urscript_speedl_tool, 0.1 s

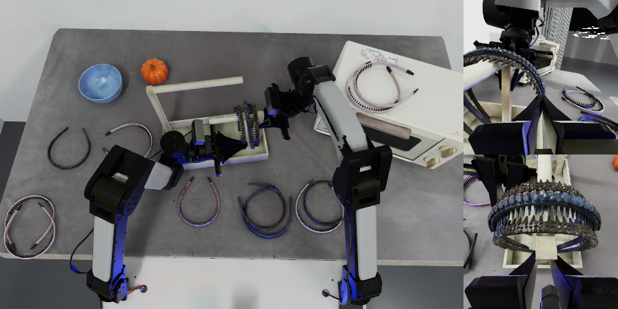R 77 834 433, -64 76 -9, -13 1 99, 15. L 26 825 363, 99 -2 14, 14 -15 -98, 3. Camera 929, -1 93 38, 100 1 0

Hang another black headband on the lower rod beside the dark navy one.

speedl(in_tool([0.000, 0.000, 0.000, 0.00, 0.00, 0.00]), a=5) # right
rq_move(255) # right
speedl(in_tool([-0.004, -0.001, -0.002, 0.00, 0.00, 0.00]), a=5) # left
rq_move(255) # left
